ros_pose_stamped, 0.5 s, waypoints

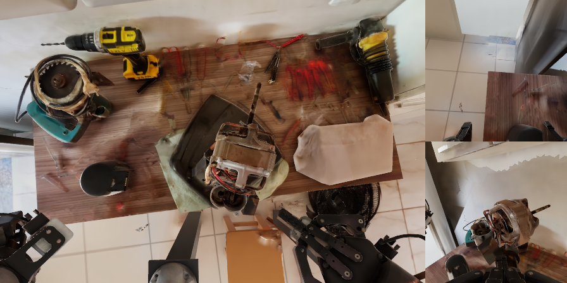R 308 62 415, 59 71 -38, 72 -68 -16, 0. L 243 527 306, 5 43 -90, 98 13 11, 87. Camera 389 170 745, 10 -1 -99, -3 -100 0
right_pose: {position: {x: 0.3077, y: 0.0624, z: 0.4152}, orientation: {x: -0.779, y: -0.285, z: -0.483, w: 0.280}}
right_gripper: {position: 0.0002}
left_pose: {position: {x: 0.2427, y: 0.5273, z: 0.3062}, orientation: {x: -0.633, y: -0.742, z: -0.182, w: 0.124}}
left_gripper: {position: 0.0870}

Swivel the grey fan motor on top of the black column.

right_pose: {position: {x: 0.3076, y: 0.0625, z: 0.4151}, orientation: {x: -0.779, y: -0.285, z: -0.483, w: 0.280}}
right_gripper: {position: 0.0004}
left_pose: {position: {x: 0.2401, y: 0.5298, z: 0.3109}, orientation: {x: -0.630, y: -0.745, z: -0.182, w: 0.121}}
left_gripper: {position: 0.0875}
